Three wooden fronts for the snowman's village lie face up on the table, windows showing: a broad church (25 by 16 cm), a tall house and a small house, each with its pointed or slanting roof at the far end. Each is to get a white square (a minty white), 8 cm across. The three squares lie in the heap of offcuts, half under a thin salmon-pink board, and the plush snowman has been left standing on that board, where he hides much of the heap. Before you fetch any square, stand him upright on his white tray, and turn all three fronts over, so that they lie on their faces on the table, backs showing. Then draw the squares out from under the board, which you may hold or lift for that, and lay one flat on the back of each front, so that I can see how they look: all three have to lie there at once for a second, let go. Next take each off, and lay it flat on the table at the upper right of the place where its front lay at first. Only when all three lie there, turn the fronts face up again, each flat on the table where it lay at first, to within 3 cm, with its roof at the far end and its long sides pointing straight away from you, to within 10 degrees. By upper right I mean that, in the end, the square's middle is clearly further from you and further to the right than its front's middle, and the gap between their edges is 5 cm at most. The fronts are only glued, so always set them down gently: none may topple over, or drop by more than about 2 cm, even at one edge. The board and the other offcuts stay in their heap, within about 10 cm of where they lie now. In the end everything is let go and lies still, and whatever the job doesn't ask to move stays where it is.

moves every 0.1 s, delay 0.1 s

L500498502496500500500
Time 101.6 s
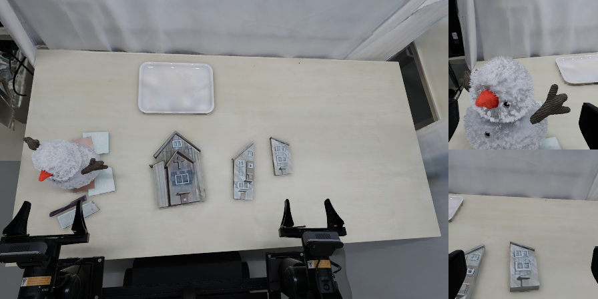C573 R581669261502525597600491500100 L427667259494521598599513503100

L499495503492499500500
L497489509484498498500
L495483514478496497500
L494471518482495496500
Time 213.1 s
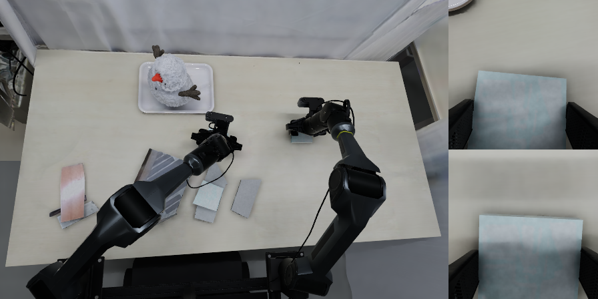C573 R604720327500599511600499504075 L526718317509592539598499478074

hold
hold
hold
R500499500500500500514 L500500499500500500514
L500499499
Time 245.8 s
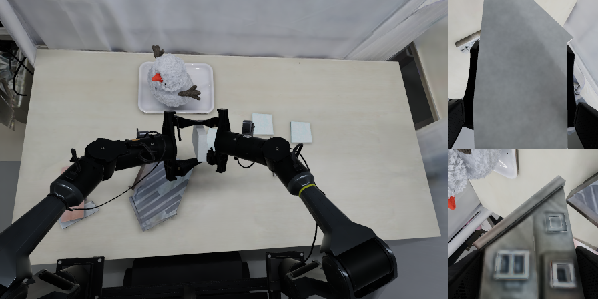C573 R508671304426557534502553416071 L509660296583546531498446584092

L485495496
R506504499504500495490 L471489491502502503500
R511509498509499489490 L460485488504503506500
R524522497518497477490 L452493490509508513500
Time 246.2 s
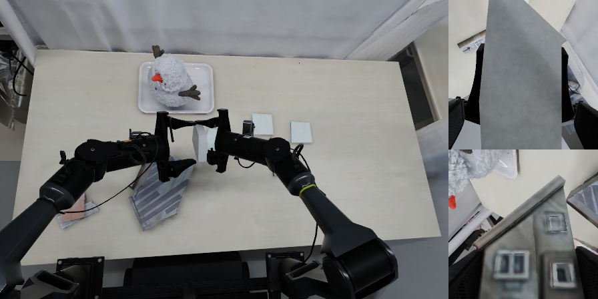C573 R509671304426558535504555417071 L504658295583546531499445583092

R533531496525495468490 L449503493513513520500
R539537496528492461490 L446512496517516525500
R542538497529490458490 L446513499520518528500
R543536498531488454490 L445512501522519529500
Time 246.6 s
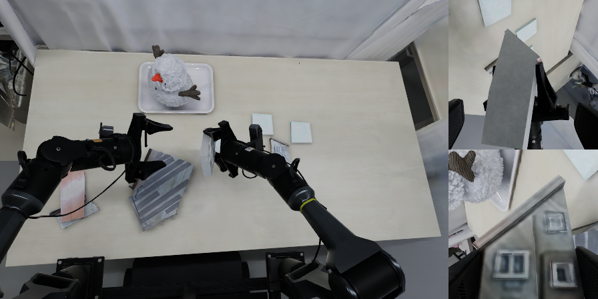C573 R518681302445569546530568434071 L487659292576559527522437574092

R543535498533487450490 L445512502522520530500
R542533499528483453490 L444512502522520530500
R543531499521481455490 L444512503522520530500
R543534498516480455490 L443512504522519530500
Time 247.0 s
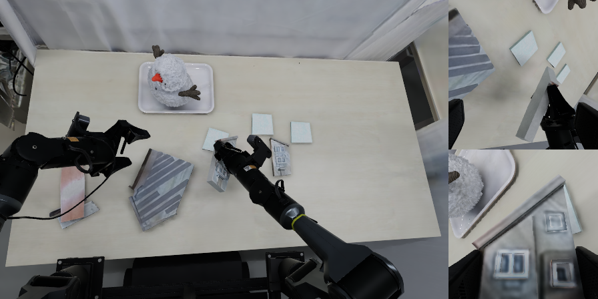C573 R531692300471572562573559465071 L469664292561575527557435550092

R542536497515479453490 L444511504522519530500
R539536497514480456490 L443512504522519530500
R534535497513480459490 L442513504522519530500
R523534499509485471490 L441513506523519531500
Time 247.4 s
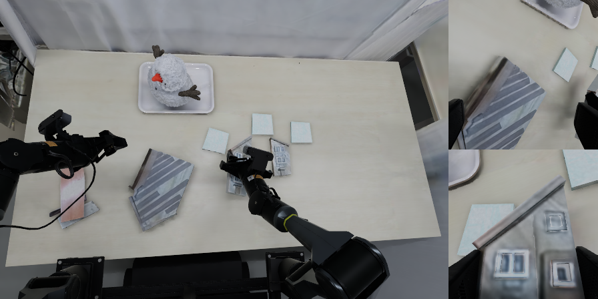C573 R544704298491572569597521491071 L452668292543584532584449520092

R514533501507490481490 L441512507523519531500
R506528502504495491490 L442511507523518530500
R503523501503498496490 L443510508523518530500
R502516500503499498490 L454506507519514525500
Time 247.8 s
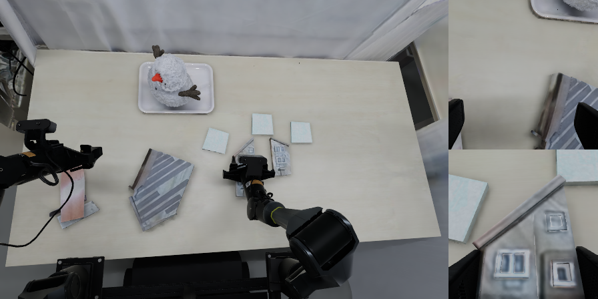C573 R549715298498569572600501503071 L434673292525586545597477491092

R502511500 L464503507515511520500
R501506500 L478499506510505511500
R501503499 L488497505506501506500
R501502499 L494496504504499502500
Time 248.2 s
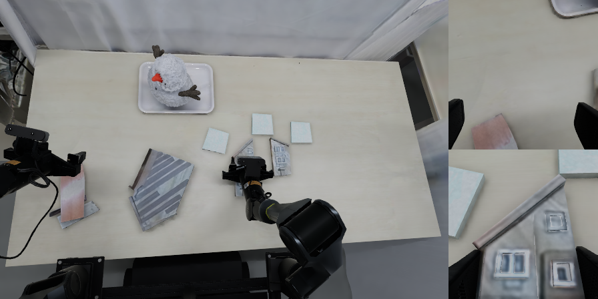C573 R549718299498569573600500503071 L424676293516583553597498476092

R502501499 L496496504503498501500
R502502499 L496497504502498501500
R502502499 L496497504502498501500
R501501499 L496497503
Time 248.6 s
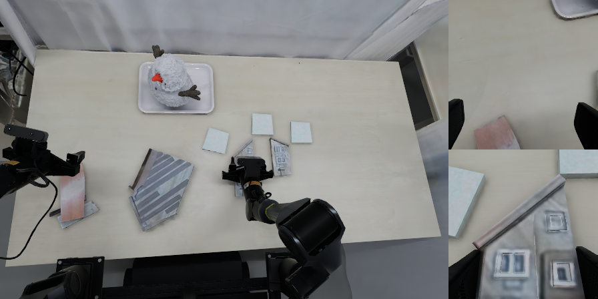C573 R549718299498568573600500503071 L423676293515582555597499476092

R502502499 L497497502
R502502499 L498498501
R502502499
R502502499
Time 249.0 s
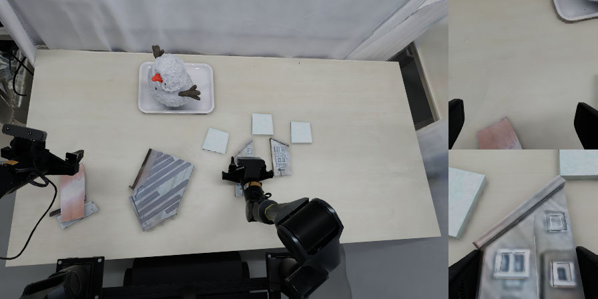C573 R549718299498567574600500503071 L423675294514582556597499476092

R501501499
hold
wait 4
R501500500499500500514
R501499500
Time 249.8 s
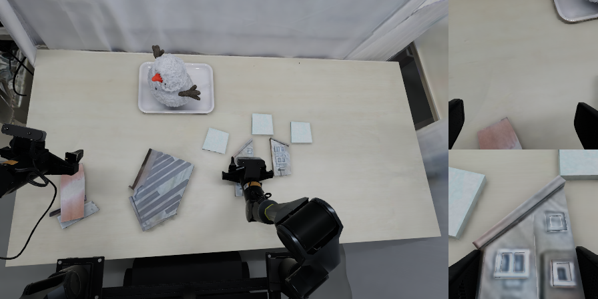C573 R549718299498567574600500503072 L423675294514582556597499477092

R500499500499500500519
R499497501500500500509
R499492499
R499486497
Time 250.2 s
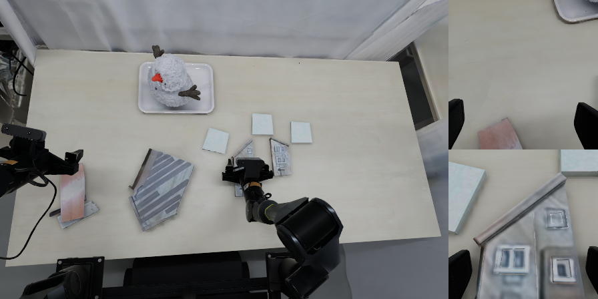C573 R549718298498568573600499504091 L422675294514582556597499477092

R497477492501497500500
R493471487502492498500
R482469484505479491500
R472471484507467486500
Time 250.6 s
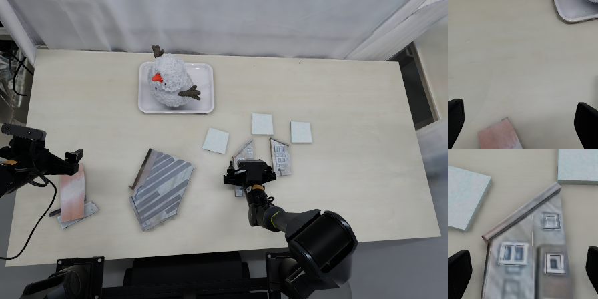C573 R549712295496567574600496509091 L422675294514582556597499477092

R464474484510457480500
R457477483513450477500
R455481482515448476500
R454482482517448476500
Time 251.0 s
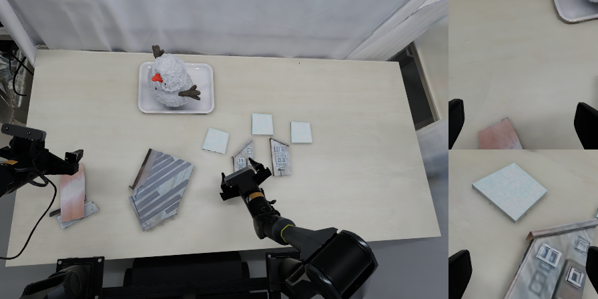C573 R539706289475564573582473551091 L422675294514582556597500477092

R454483482520449477500
R455484482522449478500
R455485482525449479500
R454484483527449481500
